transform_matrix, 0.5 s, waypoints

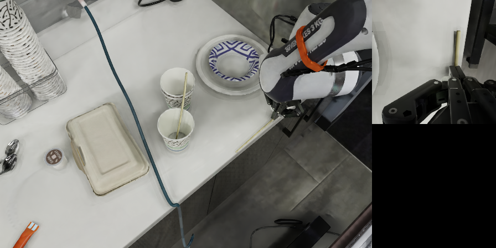R 419 -52 14, -4 10 -99, -100 -4 4, 3. Camera 238 399 777, 37 -28 -89, -62 -78 -1
matrix: 0.038 -0.998 -0.042 0.419 -0.994 -0.042 0.097 -0.052 -0.098 0.039 -0.994 0.014; gripper: 0.003

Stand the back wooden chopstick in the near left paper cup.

matrix: 0.040 -0.999 0.002 0.433 -0.989 -0.040 -0.140 -0.028 0.140 0.004 -0.990 0.149; gripper: 0.000
